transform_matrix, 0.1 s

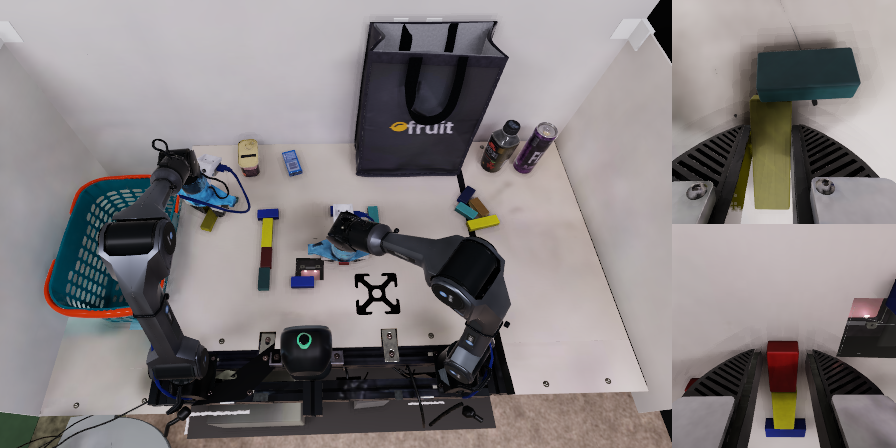R 261 -49 19, 23 -1 -97, 0 100 -1, 38. L 404 291 19, 14 -3 -99, -28 -96 -1, 26. Camera -158 -3 931, 49 -3 -87, -3 -100 2
right matrix: -0.972 0.003 0.234 0.261 0.001 1.000 -0.008 -0.049 -0.234 -0.008 -0.972 0.019; gripper: 0.038
left matrix: 0.951 -0.278 0.135 0.404 -0.276 -0.961 -0.034 0.291 0.139 -0.005 -0.990 0.019; gripper: 0.026

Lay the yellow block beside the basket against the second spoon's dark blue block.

right matrix: -0.973 0.003 0.231 0.261 0.000 1.000 -0.010 -0.053 -0.231 -0.009 -0.973 0.033; gripper: 0.039
left matrix: 0.950 -0.289 0.118 0.399 -0.285 -0.957 -0.044 0.289 0.125 0.009 -0.992 0.015; gripper: 0.000
